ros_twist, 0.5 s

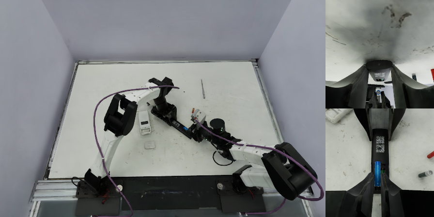R 254 -104 60, 60 69 -41, 75 -66 -1, 9. L 331 -21 13, -16 -22 -96, 75 -66 2, 40. Camera -170 19 950, 52 0 -85, -2 -100 -2

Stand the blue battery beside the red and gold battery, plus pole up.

right_twist: {linear: {x: 0.004, y: -0.003, z: 0.024}, angular: {x: 0.00, y: 0.05, z: -0.03}}
right_gripper: {position: 0.003}
left_twist: {linear: {x: -0.003, y: -0.004, z: 0.006}, angular: {x: -0.03, y: 0.02, z: -0.02}}
left_gripper: {position: 0.025}
